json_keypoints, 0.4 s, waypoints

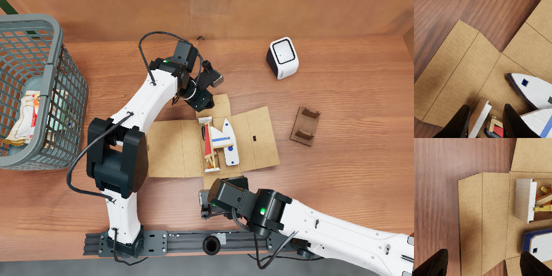R 138 -33 81, 32 21 -92, 94 8 34, 54. L 418 17 99, 7 -51 -86, -77 -58 28, 25. Camera 60 30 793, 33 -1 -95, -3 -100 0
{"right": {"points": [99.1, -58.1, 191.7, 102.9, -35.6, 68.2, 172.5, -29.7, 93.8]}, "left": {"points": [409.5, 77.5, 202.4, 401.3, 3.6, 105.6, 435.6, 29.4, 93.3]}}

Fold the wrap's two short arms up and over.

{"right": {"points": [99.1, -58.3, 191.7, 103.1, -35.6, 68.2, 172.3, -29.8, 93.7]}, "left": {"points": [476.9, 93.5, 191.4, 447.0, 6.0, 111.6, 491.4, 11.4, 102.2]}}
